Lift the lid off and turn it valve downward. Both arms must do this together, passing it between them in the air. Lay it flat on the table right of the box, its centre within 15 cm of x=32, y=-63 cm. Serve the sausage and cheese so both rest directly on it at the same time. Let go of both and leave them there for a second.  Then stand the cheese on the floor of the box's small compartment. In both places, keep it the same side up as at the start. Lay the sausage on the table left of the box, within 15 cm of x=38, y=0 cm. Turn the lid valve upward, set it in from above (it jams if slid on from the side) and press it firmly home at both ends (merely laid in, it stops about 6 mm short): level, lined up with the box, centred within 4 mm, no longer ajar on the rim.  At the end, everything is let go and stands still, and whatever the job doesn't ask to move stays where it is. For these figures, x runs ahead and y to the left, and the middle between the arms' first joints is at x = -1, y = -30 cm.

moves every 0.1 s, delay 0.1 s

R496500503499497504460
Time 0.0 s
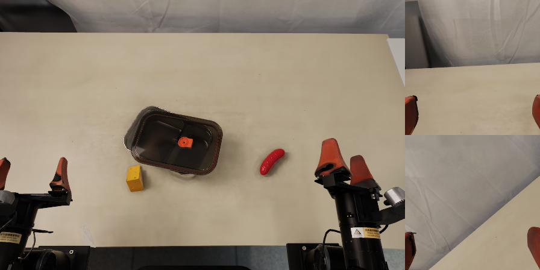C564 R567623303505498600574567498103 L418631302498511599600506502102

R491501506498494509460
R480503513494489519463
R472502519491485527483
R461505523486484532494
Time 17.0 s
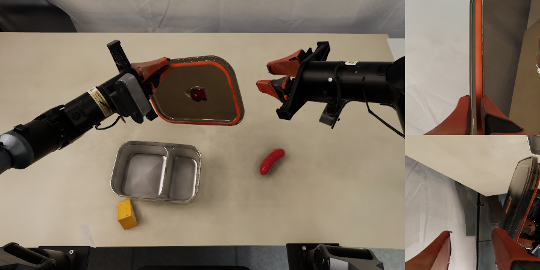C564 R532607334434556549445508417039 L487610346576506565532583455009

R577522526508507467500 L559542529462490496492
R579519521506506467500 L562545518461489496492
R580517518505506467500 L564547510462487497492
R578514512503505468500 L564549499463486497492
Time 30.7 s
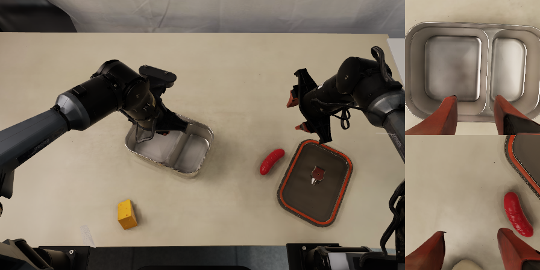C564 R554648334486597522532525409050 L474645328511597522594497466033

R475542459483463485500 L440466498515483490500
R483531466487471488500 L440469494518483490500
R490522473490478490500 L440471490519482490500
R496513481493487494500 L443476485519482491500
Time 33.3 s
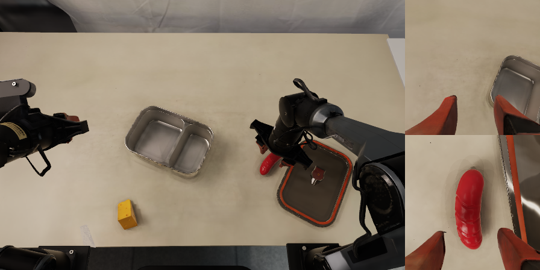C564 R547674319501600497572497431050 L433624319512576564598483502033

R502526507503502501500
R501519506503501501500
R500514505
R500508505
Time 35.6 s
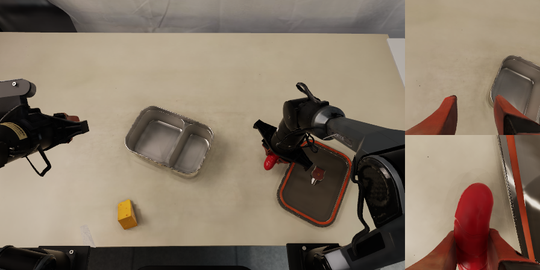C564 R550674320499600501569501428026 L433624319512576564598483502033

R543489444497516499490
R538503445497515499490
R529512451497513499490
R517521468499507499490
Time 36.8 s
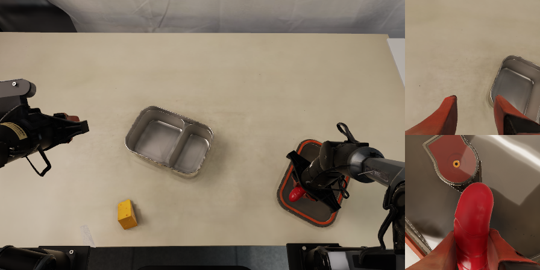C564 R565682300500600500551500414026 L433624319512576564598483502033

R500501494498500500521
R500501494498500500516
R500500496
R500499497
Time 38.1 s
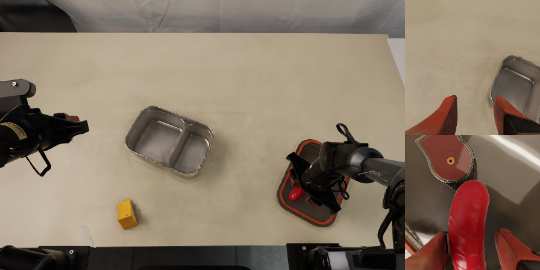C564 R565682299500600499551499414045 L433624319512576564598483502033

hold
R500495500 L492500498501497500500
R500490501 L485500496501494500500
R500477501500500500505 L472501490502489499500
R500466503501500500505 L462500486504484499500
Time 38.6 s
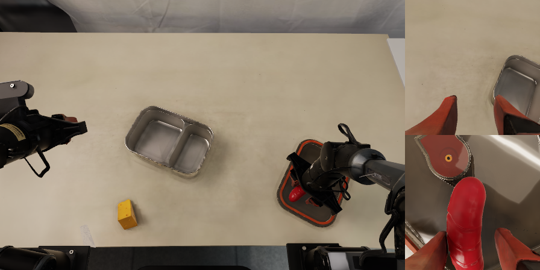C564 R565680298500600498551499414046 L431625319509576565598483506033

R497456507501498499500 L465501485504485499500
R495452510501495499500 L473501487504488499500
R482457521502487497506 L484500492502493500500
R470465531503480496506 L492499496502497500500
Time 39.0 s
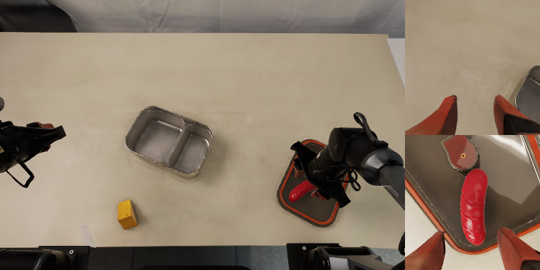C564 R564667301500600499554500416051 L420625315499573568596482520033

R454475538505474496500 L497498498
R444484540505472496500 L499499498
R435490534505471496500 L500498499
R431493529505472496500
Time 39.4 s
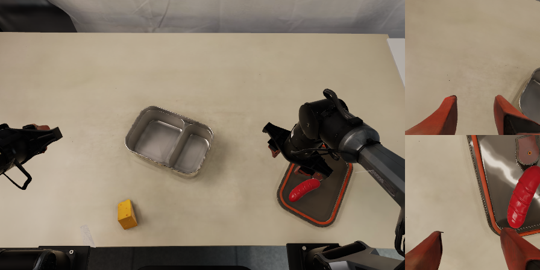C564 R548658312502600505576502435055 L419626314498573569596482522033

R427495520505473497500
R425496514505474498500
R424498505505475498500
R423499499505475499500
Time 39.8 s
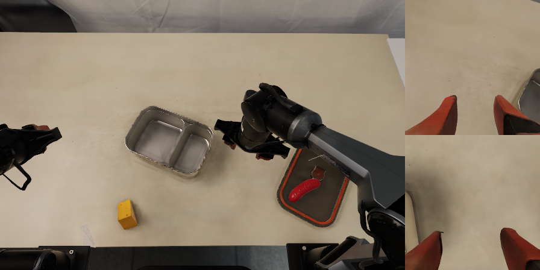C564 R524656318501599511592503461055 L419625314498572569596482522033

R424500491506476499500
R425500485506477499500
R427501478506478500500
R428502473505478500500
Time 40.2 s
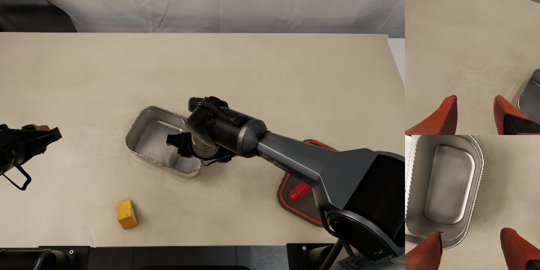C564 R496656313497599517600505491055 L419625314498572569596481522033

R431503467505479501500
R433504462505479501500
R437504457505480502500
R439504453504480502500
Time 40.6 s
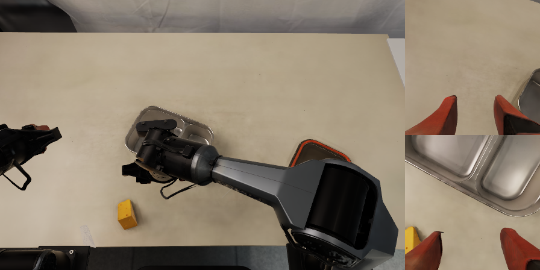C564 R476657302492598519599506513055 L419625314498572569596481522033

R445504451504481502500
R450504450504482502500
R463504460503487502500
R473504470503490501500
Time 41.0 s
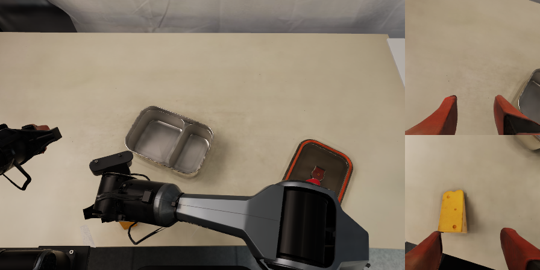C564 R458659283485597519593508536055 L419625314498572569596481522033

R485502485502495501500
R492501495502498500500
R495501500
R495501500
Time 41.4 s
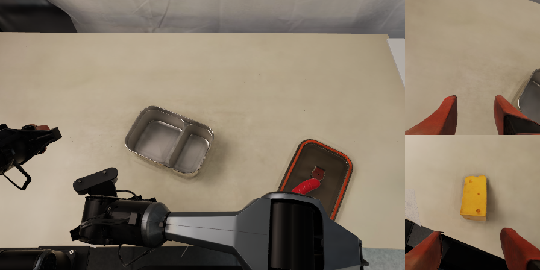C564 R455659279484597519592508539055 L419625314498572569596481522033

R496501500
R496501500
R497500500
R497500500
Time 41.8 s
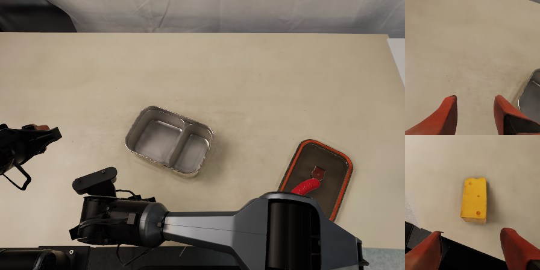C564 R455659280484597520592507539055 L419625314498572569596481522033

hold
hold
hold
hold
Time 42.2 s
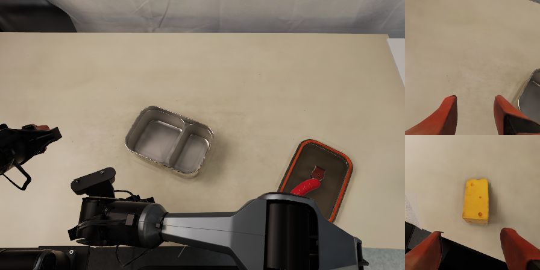C564 R454659280484596521592507539055 L419625314498572569596481522033

R500505501
R499510502500501499500
R499521505499502496500
R498531507498503494500
R497534508498503494500
R498534510498504495500
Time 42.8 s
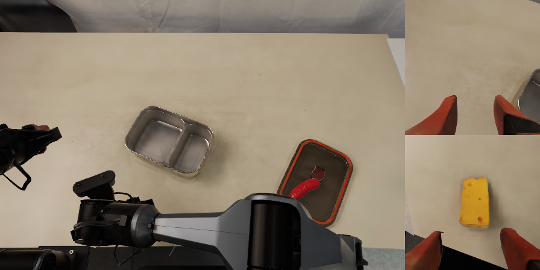C564 R454667280489597520592503539055 L419625314498572569596481522033

R498529510499504498500
R498525509
R497517507
R497512506
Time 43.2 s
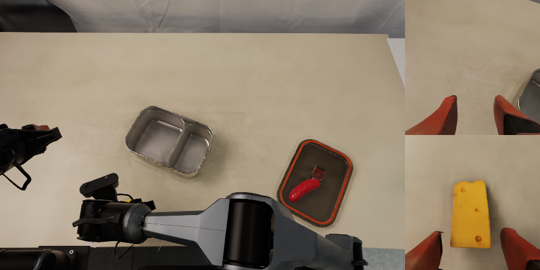C564 R454676282494598519593499536055 L419625314498572569596481522033

R499508505
R500505505
R501503505500500500460
R501502504500500500460
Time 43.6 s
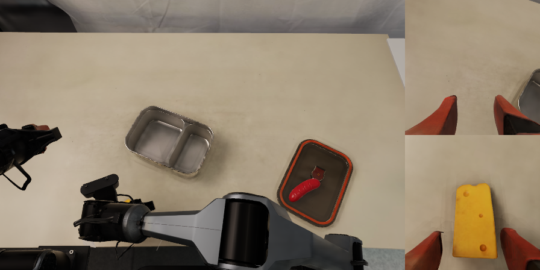C564 R453678282493598519593499536048 L419625314498572569596481522033

R501502504500500501460
R501502504500501501468
R501502503500501501469
R501502503500500500469
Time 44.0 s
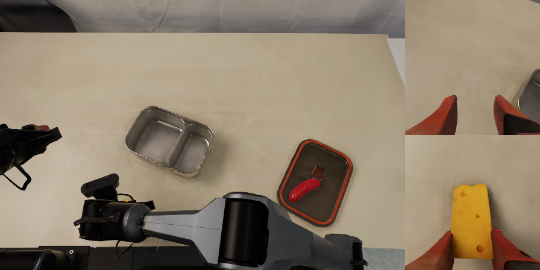C564 R453678283493598520594500535032 L419625314498572569596481522033

R501502502
R501502502
R501502501
R501502500
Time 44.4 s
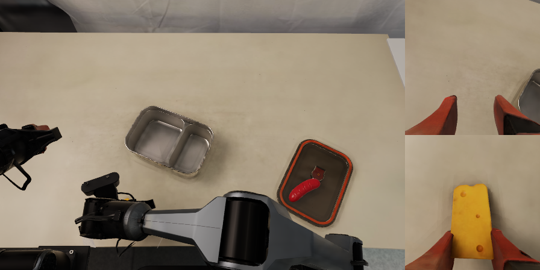C564 R453678283492598520594500535032 L419625314498572569596481522033

R501502500
R501501499
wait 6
R501495499500500501490
R501489499
R502476500500500504490
R503462502501500506490
R506453517502498507490
R509449531502497507490
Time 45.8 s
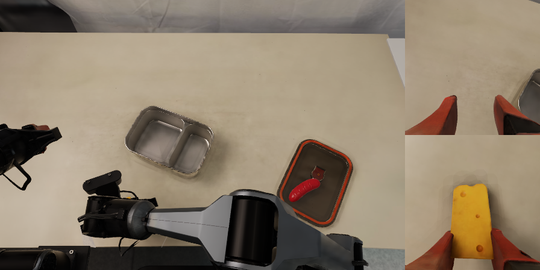C564 R454674284491598520593501536032 L419625314498572569596481522033

R518454548503495505490
R525459558502494504490
R531461561503493503490
R534462560503493504490
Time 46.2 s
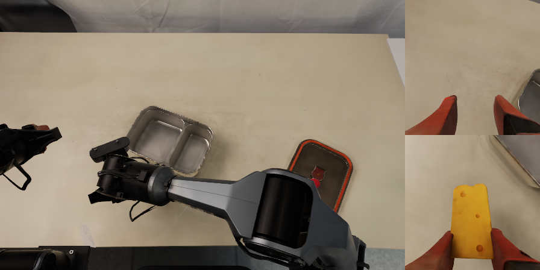C564 R461663301486597522591503541032 L419625314498572569596481522033

R538462556504492503490
R540464553505492503490
R546471548504491501490
R551477544503491500490
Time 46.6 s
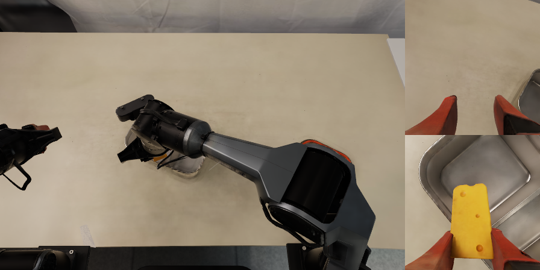C564 R477654323486596524587501550032 L419625314498572569596481522033

R556487539502491498490
R560493535501491497490
R563496529500491497490
R564496526500491497490
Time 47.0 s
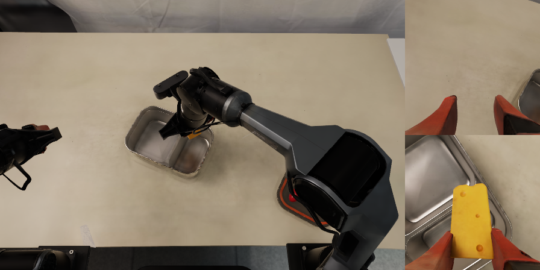C564 R496655335490597521582496557032 L419625314498572569596481522033

R565496521500491498490
R566497518500491499490
R567497513500490500490
R567498509500490501490
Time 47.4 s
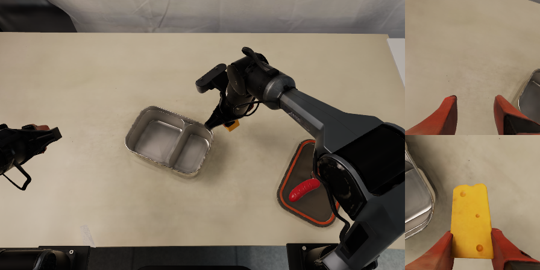C564 R521658341494599515576494565032 L419625314498572569596481522033

R568498503500490501490
R568498499501490502490
R567498492501489503490
R567499488502489503490
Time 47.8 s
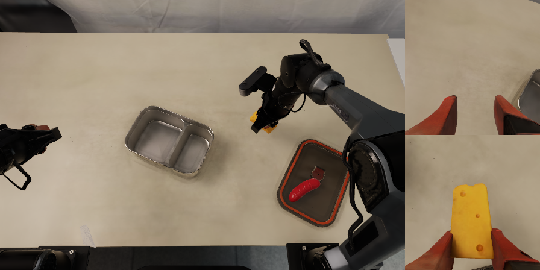C564 R546661340494599508568498573032 L419625314498572569596481522033

R565500481503489504490
R563500476504489504490
R560501470505489504490
R557501466506489505490
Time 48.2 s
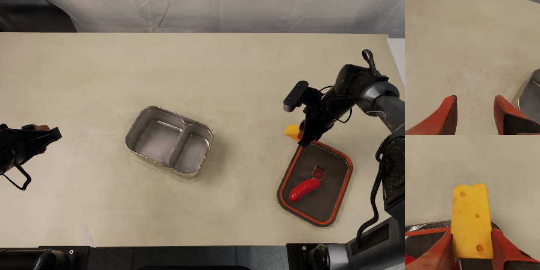C564 R572665330488599504558504581032 L419625314498572569596481522033

R546506468507490504490
R536511472507491504490
R520518485507494502490
R510522496507497501490
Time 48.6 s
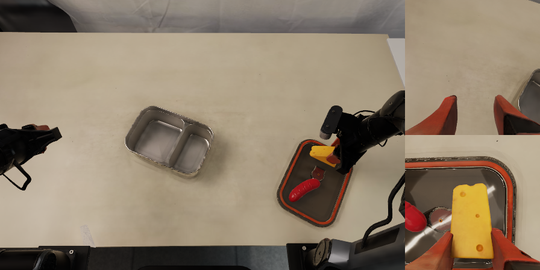C564 R585669319482598504550505587032 L419625314498572569596481522033

R503522504505500500490
R500519507504501500490
R500511508504501500490
R499507507503502500490
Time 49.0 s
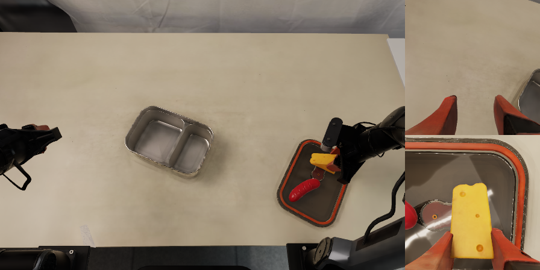C564 R586676318481598507547502588032 L419625314498572569596481522033

R498505505
R499501505
R498501504502502500521
R498501504502502500521
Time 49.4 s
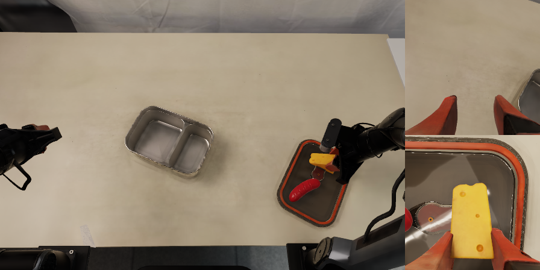C564 R586677318481598508547502588034 L419625314498572569596481522033

R498501504502502500517
R499498505
R500497504
R500497503
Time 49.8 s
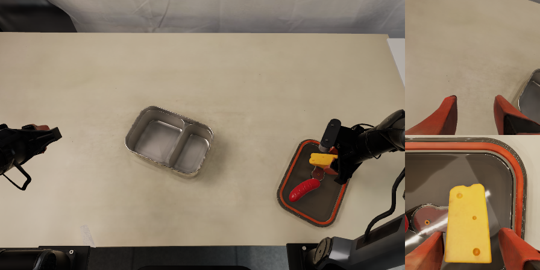C564 R586678318481598509549501587051 L419625314498572569596481522033

R500498502
R500498502
R500498502
R500498501
R501498501
R501498501
R501498501
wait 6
R500496499
R501492499
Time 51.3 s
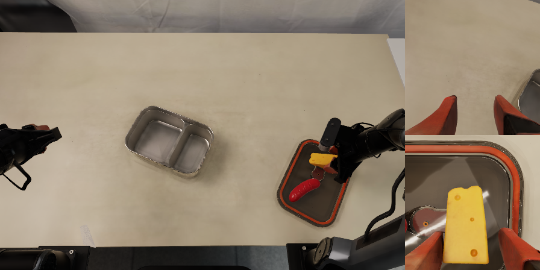C564 R586678319482598510549500587051 L419625314498572569596481522033

R503480497
R505470495
R507462491
R508458489
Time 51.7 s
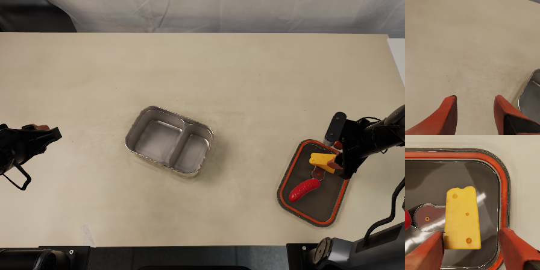C564 R587670320482598512549498587051 L419625314498572569596481522033

R507466489497500501500
R505474490497500501500
R503487491497500500500
R502495493
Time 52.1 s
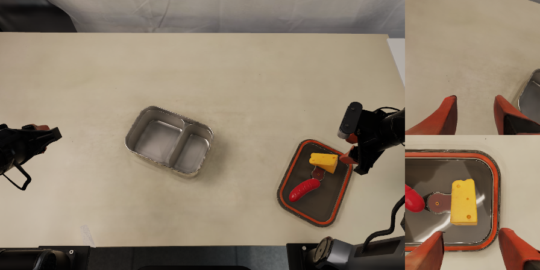C564 R589659318481598512548499588051 L419625314498572569596481522033

R502500494
R502501496
R502500496
R502500496
R502501496
